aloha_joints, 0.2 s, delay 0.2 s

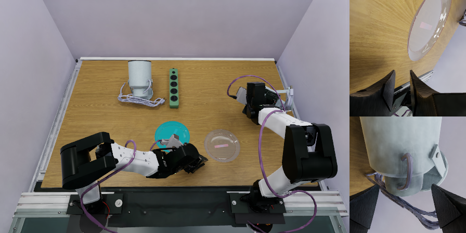R joints 3 90 48 -3 37 -66, 375 -412 118, 60 -57 -56, 48 -29 82, 82. L joints -72 100 45 13 -17 -104, 157 -107 41, 49 -57 -65, 43 -50 76, 22. Camera -140 16 854, 53 -1 -85, -1 -100 1
[-1.255, 1.752, 0.777, 0.225, -0.289, -1.821, 0.26, 0.061, 1.569, 0.838, -0.044, 0.641, -1.151, 0.99]

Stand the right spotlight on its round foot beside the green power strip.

[-1.256, 1.744, 0.776, 0.227, -0.284, -1.825, 0.26, 0.061, 1.569, 0.838, -0.045, 0.641, -1.151, 0.99]
